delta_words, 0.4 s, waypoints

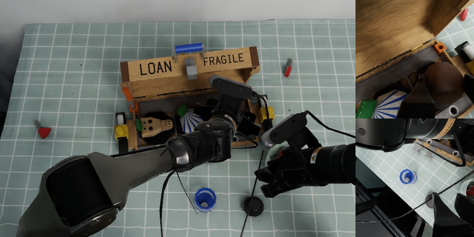R 149 684 173, -46 87 19, 74 25 62, 23. L 102 781 337, 26 76 59, 92 -1 -39, 58. Camera 849, -3 93 38, 100 3 0

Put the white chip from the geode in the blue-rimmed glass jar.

R away 1 tipaway 0 close 1 L down 9 near 3 tipaway 0 close 4
